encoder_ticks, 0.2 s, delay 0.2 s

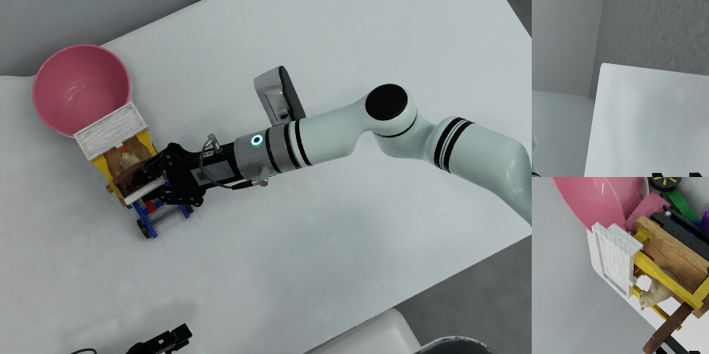R joints 39 114 -118 -43 128 43 22, 403 87 148, 29 89 -35, -70 -5 -71, 20. L joints -12 -92 126 37 40 83 41, 213 137 119, 6 -94 -35, -15 33 -93, 23. Camera 171 35 949, 21 -11 -97, -47 -88 0
2487,3350,704,1561,3502,2535,2303,20,1907,1000,3482,2469,2505,2995,2517,23

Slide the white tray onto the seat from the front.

2419,3286,677,1447,3489,2524,2349,25,1907,1000,3482,2469,2505,2995,2517,24
